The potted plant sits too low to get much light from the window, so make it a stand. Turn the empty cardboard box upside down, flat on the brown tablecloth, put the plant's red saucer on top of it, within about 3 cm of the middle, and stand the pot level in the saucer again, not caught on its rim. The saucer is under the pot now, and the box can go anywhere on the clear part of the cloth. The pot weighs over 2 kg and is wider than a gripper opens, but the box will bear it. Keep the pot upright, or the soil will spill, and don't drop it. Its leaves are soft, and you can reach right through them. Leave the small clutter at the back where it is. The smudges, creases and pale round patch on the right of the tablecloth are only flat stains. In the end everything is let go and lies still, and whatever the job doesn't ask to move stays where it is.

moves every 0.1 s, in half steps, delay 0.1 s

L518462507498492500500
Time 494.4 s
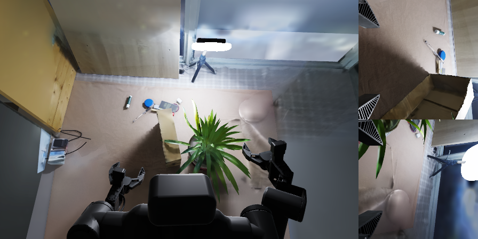C568 R588758325482557580598502521108e577745201 L450794305517560579598501478109e423721178

L539426516494484500500
L555398525496482496500e521534519
L555394527498482496500e526554537
L566404531498482498500
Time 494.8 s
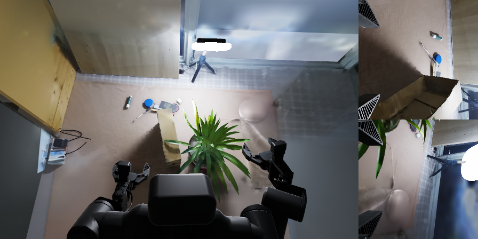C568 R588758325482557580598502521108e577745201 L456781306507564576599501490109e429726181

L574410536498480496500
L580432540498484494500e607588593
L578452540500486496500e567572599
L562474533500490498500
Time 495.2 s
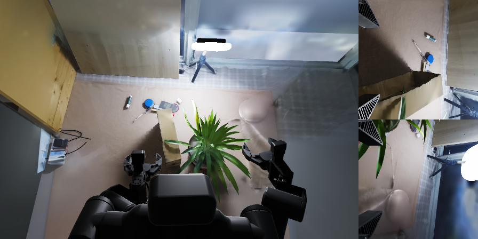C568 R588758325482557580598502521108e577745201 L469767311497567574600500504109e444741194

L560490531498490498500
L562500529498490500500
L560502529498492500500
L541502516e498516546
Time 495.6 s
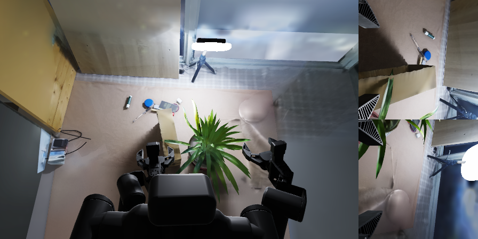C568 R588758325482557580598502521108e577745201 L480766317491569572599500512109e449749209

L531502515500496498500
L529504513
L533502512498496500500
L527500511
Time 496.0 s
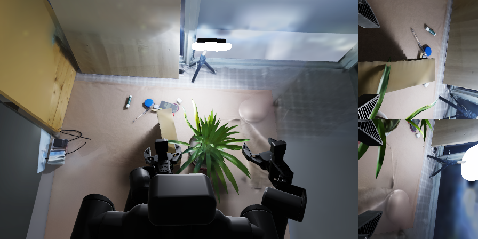C568 R588758325482557580598502521108e577745201 L487766319489570571599500516109e450752216

L523500511500498498500
L518500507
L516500505498498500500
L516502505
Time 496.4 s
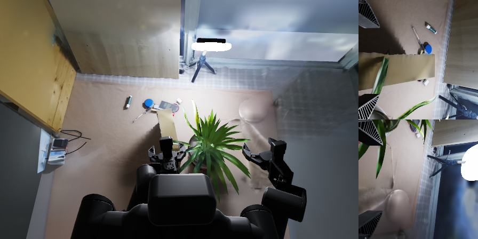C568 R588758325482557580598502521108e577745201 L490767321488570570598500517109e451753221

L516500509500498500500
L510500505
L506500502
hold
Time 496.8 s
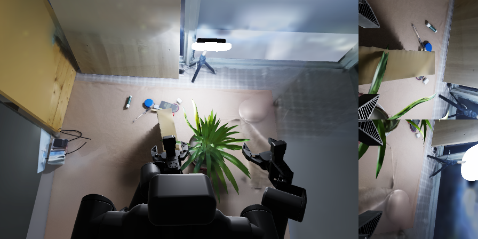C568 R588758325482557580598502521108e577745201 L493767322487570570598500518109e451753224

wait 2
L501518524
L502532544
L498526536
L495522530
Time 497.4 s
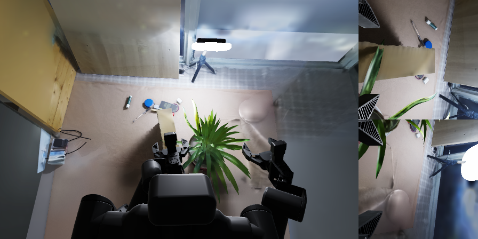C568 R588758325482557580598502521108e577745201 L494770326487571570598500518109e451754226

L495524530
L491524528
L493516518
L493514514e479502519
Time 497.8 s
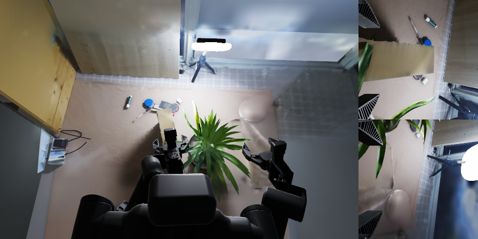C568 R588758325482557580598502521108e577745201 L493775332487571570598500518109e450754230

L493514514e475502521
L495514514
L498512510
L496512510
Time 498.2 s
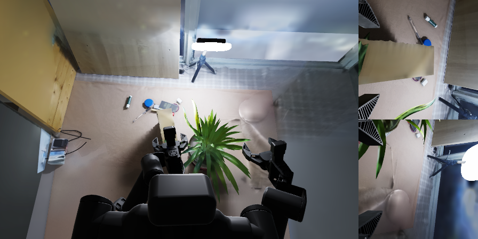C568 R588758325482557580598502521108e577745201 L492777334487571570598500519109e447754233

L496512510
L495510510e481500519
L494506506e481500517
L496502504
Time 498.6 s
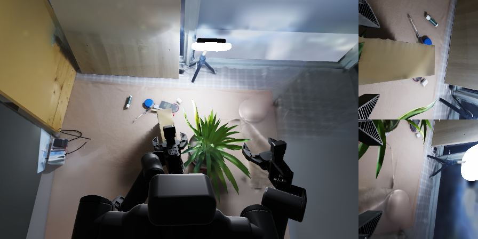C568 R588758325482557580598502521108e577745201 L492779336487571570598500519109e446754235

hold
hold
hold
L500500500500498500460
L500500500500498500460
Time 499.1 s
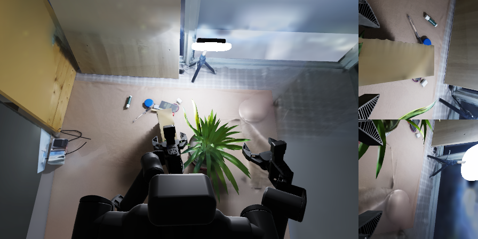C568 R588758325482557580598502521108e577745201 L492779336487571570598500519107e445754236

L502500500500500500460
L500500500500500500460
L500500500500500500460
L500500500500500500460
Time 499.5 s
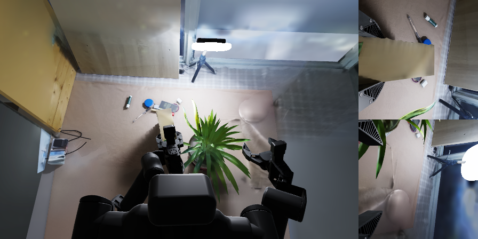C568 R588758325482557580598502521108e577745201 L492779336486571570598500519072e445754236

L500500500500500500460
L500500500500500500460
L494484498503500484490
L488468497506500468490
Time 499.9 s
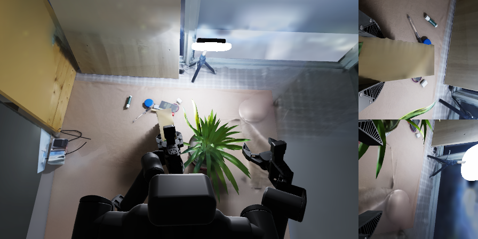C568 R588758325482557580598502521108e577745201 L492779336489571570598498519072e444754235

L480478497505498480490
L486494499e482498497
hold
hold
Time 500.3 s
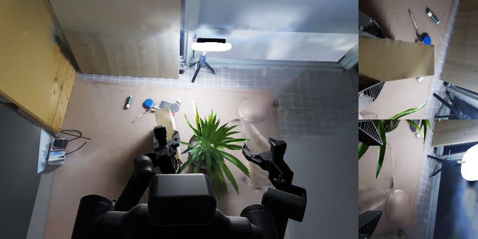C568 R588758325482557580598502521108e577745201 L490776336496570571597486519072e439754232

hold
hold
L486500491501504484490
L471500481505510470490
L451502476504510468490
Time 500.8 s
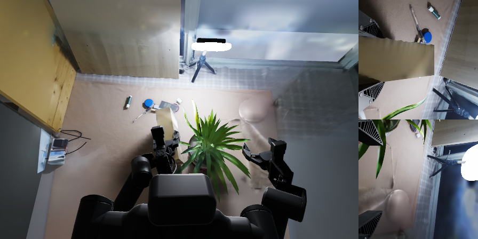C568 R588758325482557580598502521108e577745201 L490775335505569572596477515072e435753229

L453504474502510468490e399460439
L455508478502508466490e409454440
L457514480502508466490
L459520480500508466490
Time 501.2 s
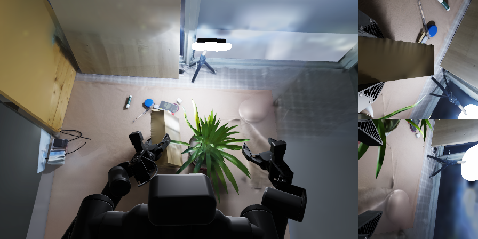C568 R588758325482557580598502521108e577745201 L484775331529562573588452506072e417746218

L459526482500506468490
L459530484498506468490
L461530484498506466490
L459534488498506466490
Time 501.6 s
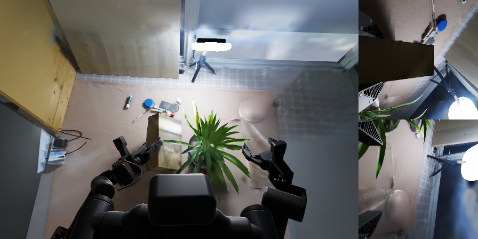C568 R588758325482557580598502521108e577745201 L478778328549550571572431499072e407738209

L463542486496506466490
L469542489496504468490
L476540491497504474490
L482532495497504480490
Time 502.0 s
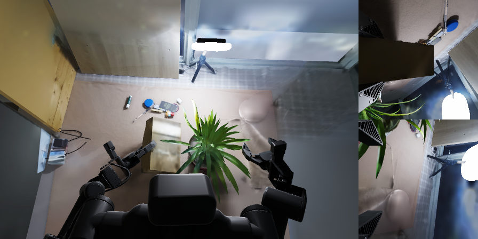C568 R588758325482557580598502521108e577745201 L473784326563537568552415497072e404734207

L488516501498502490490
L494512500500500492490
L498512500500500490490
L498518500498500492490
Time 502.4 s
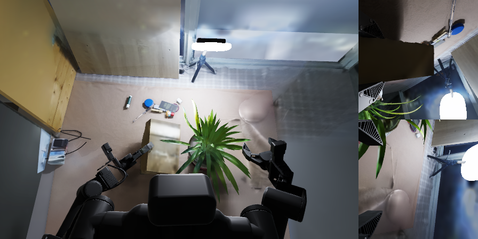C568 R588758325482557580598502521108e577745201 L471788325567531567545411497072e403735209

L500514502500500492490
L500512500500500490490
L500514500500500490490
L500510500500500494490
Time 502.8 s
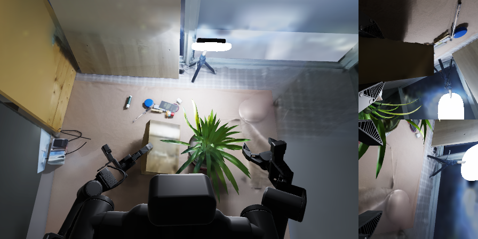C568 R588758325482557580598502521108e577745201 L470791325569528567539408497072e404736210

L500504500
hold
hold
hold
L502498500500500498538
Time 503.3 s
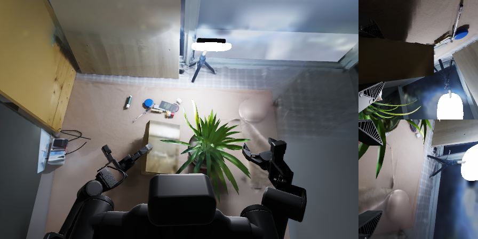C568 R588758325482557580598502521108e577745201 L470792325570527567538407498072e405736211

L502498502500500498538
L500500500500500500535
L500502500500500500519
L500502498500500500506
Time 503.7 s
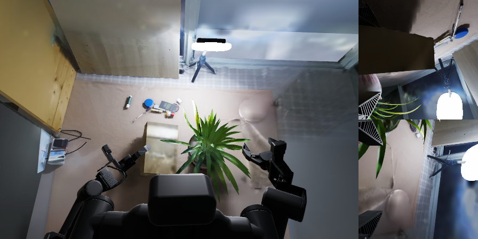C568 R588758325482557580598502521108e577745201 L470792326570526567537407497106e405737211

hold
hold
hold
L494516498
L490530498
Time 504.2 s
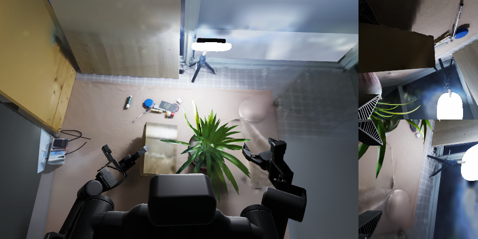C568 R588758325482557580598502521108e577745201 L470792325570526567537407497109e405737211

L470522497
L452506496
Re516492493 L450486496506508508500
Re520490491 L462472494511516513500
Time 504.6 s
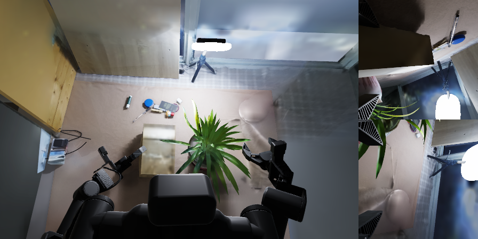C568 R588758325482557580598502521108e578745201 L464795324570526566537407496109e402735212

R506502498 L480456497517524515500
L494450498521526517500
L500448500521528519500
L502448500521528519500
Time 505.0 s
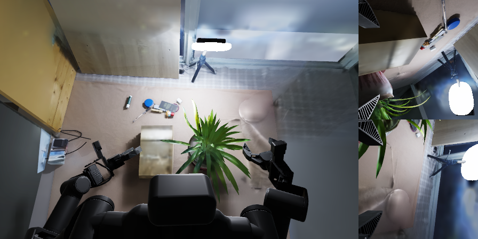C568 R588758325482557580598502521108e580744200 L461787324578526557545413479109e394729215

Re520490493 L506456502521528519500
Re522488491 L512462503521528517500
R506500498 L518470503521530517500
L524478501521530519500
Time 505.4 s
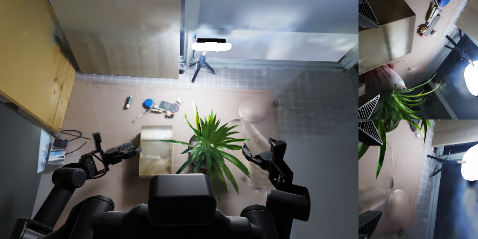C568 R588758325482557580598502521108e582743199 L463779323584529545549424457109e388724221

R488516499500484498500 L530484501523528519500
R478532497498466498500 L534488502523528517500
R475548489494460496500e575450474 L538494502521528517500
R477546489494462496500e571452486 L540498504521530517500
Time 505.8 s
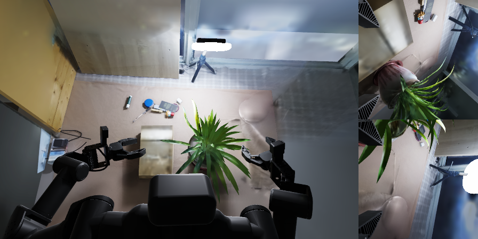C568 R585761325471558576593500536108e588739197 L468777323588535532547439437109e385722229

R475548487494460496500 L542500502521530517500
R476546491496460496500 L542502502521528517500
R476546491496462496500 L542502502521528517500
R474544493496462496500 L544504502521528517500
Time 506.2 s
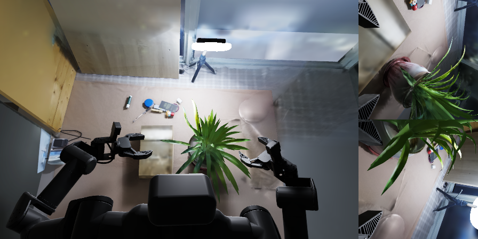C568 R580770323452561563579499561108e600732197 L476778323588542520539455420109e385723238

R472542495496462498500 L546504502523528517500
R470540497498462498500 L548504502521530517500
R468538498498462498500 L552508501521530517500
R466538498498462496500 L556508503521528515500
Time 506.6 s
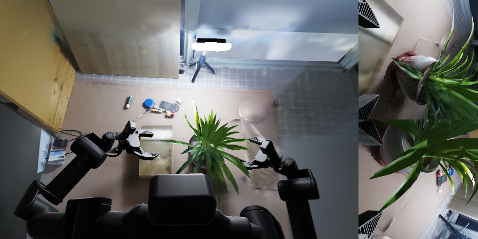C568 R573779321438564546558499581108e609728205 L485781323585552509526472408109e388726247

R466536500498462496500 L564516499521528515500
R464534502498462498500 L568522499521528517500
R480518505500478500500 L546512498512518509500
R482514507500484500500 L544514500508512506500
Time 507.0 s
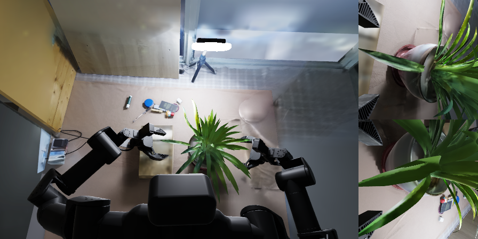C568 R567787319430567526534499594108e614727216 L497785322580560501510487401109e394730256

R478518503500480500500 L548528502510512509500
R476518505500478500500 L560528495510514507500
R486508507500488500500 L536516498506510504500e531518516
R488504509500490502500 L528514501504508504500
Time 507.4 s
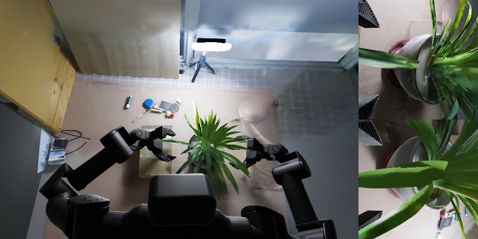C568 R563791318428568515520500598108e614728223 L506789321577564498502494400109e400733261

R488506505500490502500 L526516503504506504500
R488506509502492502500 L528514499504506504500
R488502507502492502500 L522512501504504504500
R492500506 L518508501504504504500
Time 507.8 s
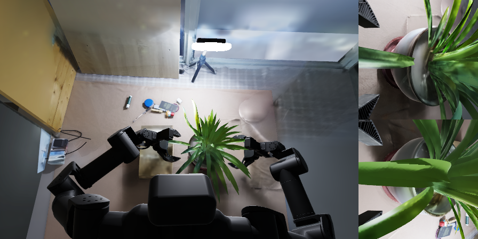C568 R560794318428569509512500599108e614729227 L511792321575566497498497400109e405736263

R494498508500498502500 L512508501
R494500506500496502500 L510506502502502502500
R492498506 L510508504
R492498506502498504500 L510506504502502502500
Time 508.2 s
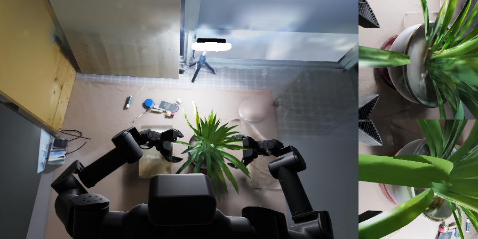C568 R559795318428569505507501600108e613730229 L514794321574567496496499400109e407737265

R494498506502498502500 L510506502
R496496508 L508504502502502502500
R496494506 L502502504
R498494506 L500500504
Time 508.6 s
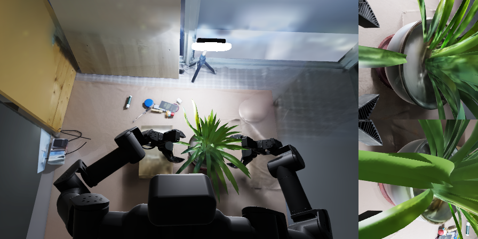C568 R558796318428570503505500600108e613730231 L516795321573568496495500400109e409737266

R498494506
R498494506
R498494506
R500496504
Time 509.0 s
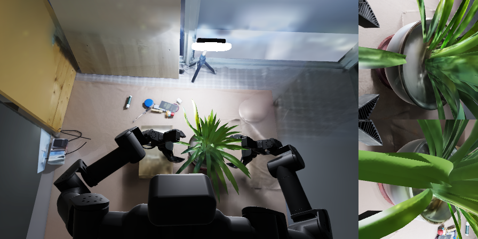C568 R558795318428569504505500600108e613730231 L516795321573568496495500400109e409737266

R502498502
hold
hold
hold
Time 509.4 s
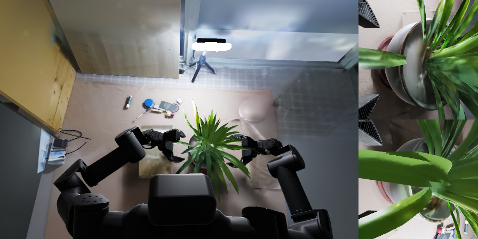C568 R558795319427569504506500600108e613730231 L516795321573568496495500400109e409737266

hold
R486522503500498502489 L518522497500500500489
R470546505500498502489 L534546494500502500489
R456558504498500502490 L545558488498502498490
R456554504498500502495 L546558490500500500495
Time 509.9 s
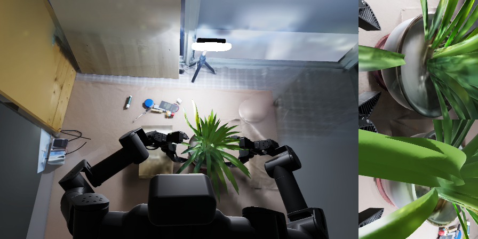C568 R555801319427568504506500600100e610733232 L520801321573568496494500400101e413739266

R462534504 L538536490
R470514503 L529516489
R472502505 L524504497
R466498504 L526500499
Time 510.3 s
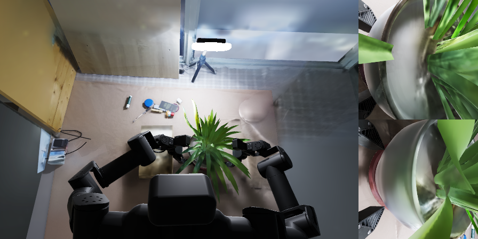C568 R550808320427569503506501600098e606736234 L527807320572569496494500400098e419742267

R472476503 L524474499
R480456501 L522450495
R488442499504498504500 L528432493502504492500
R498438500 L538420490502506490500
